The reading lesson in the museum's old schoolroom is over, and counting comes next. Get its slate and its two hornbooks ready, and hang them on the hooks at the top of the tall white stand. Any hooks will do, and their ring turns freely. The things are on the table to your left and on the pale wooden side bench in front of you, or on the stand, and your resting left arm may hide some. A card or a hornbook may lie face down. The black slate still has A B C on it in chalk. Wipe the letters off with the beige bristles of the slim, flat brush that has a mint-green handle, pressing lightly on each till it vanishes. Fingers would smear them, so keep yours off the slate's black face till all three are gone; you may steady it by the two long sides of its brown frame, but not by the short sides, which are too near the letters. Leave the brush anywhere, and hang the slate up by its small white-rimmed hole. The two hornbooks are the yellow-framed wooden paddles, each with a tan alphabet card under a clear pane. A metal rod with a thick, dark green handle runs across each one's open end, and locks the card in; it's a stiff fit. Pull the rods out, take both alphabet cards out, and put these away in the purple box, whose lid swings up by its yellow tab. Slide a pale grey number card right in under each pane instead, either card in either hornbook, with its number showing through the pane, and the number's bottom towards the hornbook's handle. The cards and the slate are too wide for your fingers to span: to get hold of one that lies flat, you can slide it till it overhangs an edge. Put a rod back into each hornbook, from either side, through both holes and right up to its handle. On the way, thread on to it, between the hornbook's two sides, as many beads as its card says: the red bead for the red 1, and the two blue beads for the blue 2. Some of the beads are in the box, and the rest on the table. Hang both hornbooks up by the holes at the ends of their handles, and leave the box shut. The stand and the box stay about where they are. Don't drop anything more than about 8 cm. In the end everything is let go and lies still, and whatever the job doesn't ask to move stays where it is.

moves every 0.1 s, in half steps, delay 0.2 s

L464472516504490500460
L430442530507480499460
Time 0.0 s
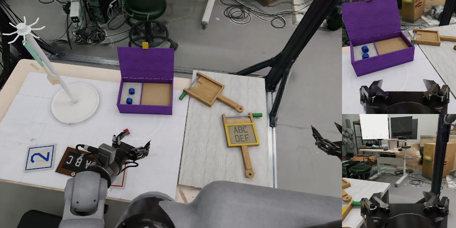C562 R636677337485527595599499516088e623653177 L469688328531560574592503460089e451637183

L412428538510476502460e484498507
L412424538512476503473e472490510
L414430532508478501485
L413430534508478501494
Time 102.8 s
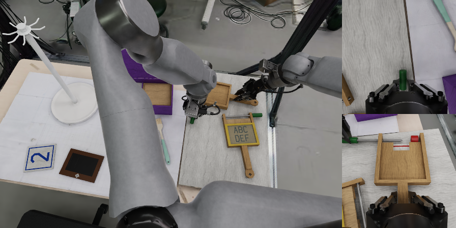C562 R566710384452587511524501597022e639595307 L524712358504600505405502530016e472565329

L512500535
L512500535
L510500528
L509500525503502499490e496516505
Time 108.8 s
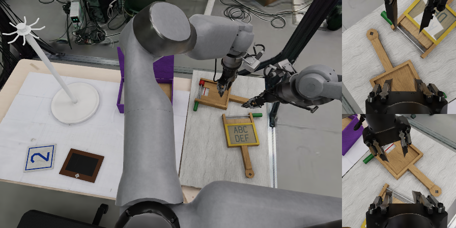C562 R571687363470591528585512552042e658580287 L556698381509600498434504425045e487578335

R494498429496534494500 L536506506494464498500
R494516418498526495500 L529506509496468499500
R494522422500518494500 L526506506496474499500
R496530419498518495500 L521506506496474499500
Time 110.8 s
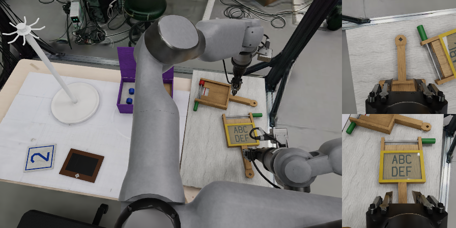C562 R573700321495591542600501508042e653592296 L566698384512599498469502405045e492587336

R497504492 L498504499
L498504499
L498504499
hold
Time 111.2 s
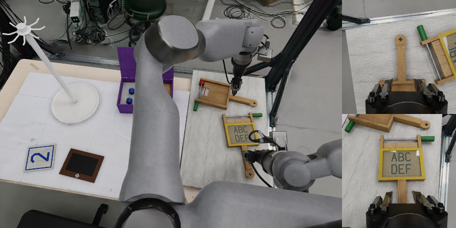C562 R573701319497590543600501507042e652593297 L566699384512599498469501405045e493587336

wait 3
L500524500502498501500
L500540500
L500544496501498503500
L499534502
L500528500
L499518502
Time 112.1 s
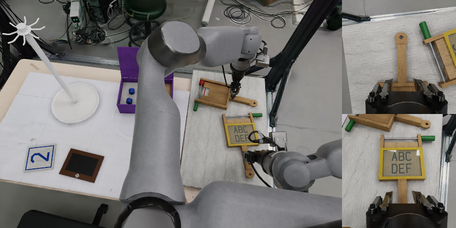C562 R573701319497590543600500507042e652593297 L567706384511599499470502405045e494591337

L500514500
L501512503
L500514500
L500514500
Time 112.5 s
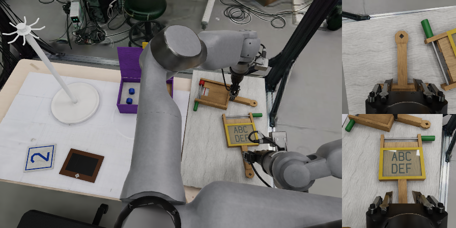C562 R573701319497590543600500507042e652593297 L567709384511599499470502405045e495593337

L500514500502498501500
L500512500
L501510498
L501506498500500500460
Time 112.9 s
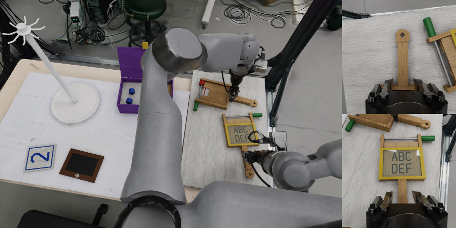C562 R573701319497590543600500507042e652593297 L567712384511599500471503404045e495595337

L500502500500500500460
L499500502500500500468
L499500502500500500479
L499500502500500500479
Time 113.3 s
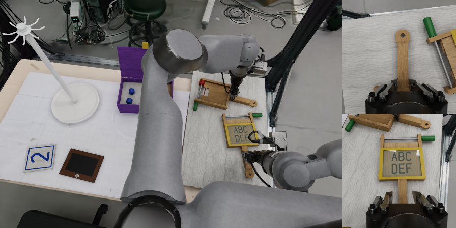C562 R573701319497590543600500507042e652593297 L567713384511599500471503404022e495595337

L500500500500500500479
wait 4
L496454488
L494406476
L491378475
L483380474
L454398469
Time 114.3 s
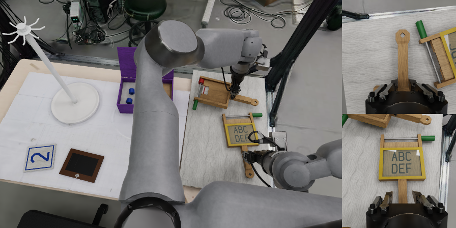C562 R573701319497590543600500507042e652593297 L565702380510599500471502404022e490588336

L435408470502498501490e434404471
L417420471e431404462
L406428475
L402434476502498501490
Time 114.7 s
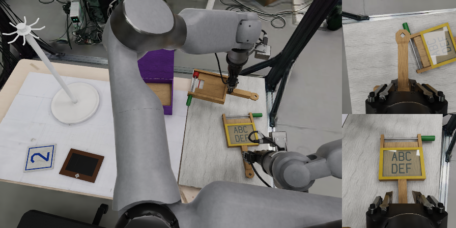C562 R573701319497590543600500507042e652593297 L555683374511599500472503404022e477571332

L406434471502498501490e432420443
L408432472501498503490e444416435
L402430476
L405432475502496501490
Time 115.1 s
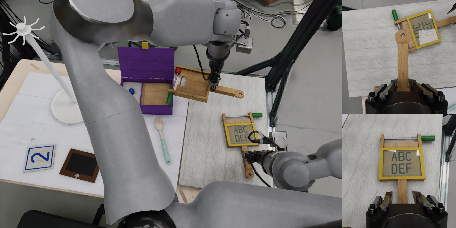C562 R573701319497590543600500507042e652593297 L536670369510600500473503404022e462556322

L407434474e439442422
L408436472504496500490e446442414
L401436473504492500490
L417448475503492499490
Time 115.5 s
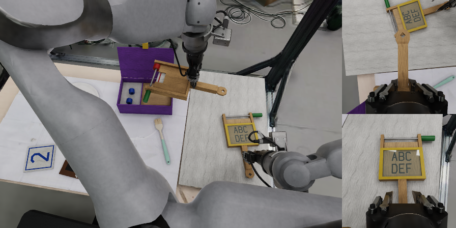C562 R573701319497590543600500507042e652593297 L516657363509600501475504403022e449546308

L435458480503492497490
L442462479503492497490e465478432
L462474487503494497490e486474449
L460472488505492498490
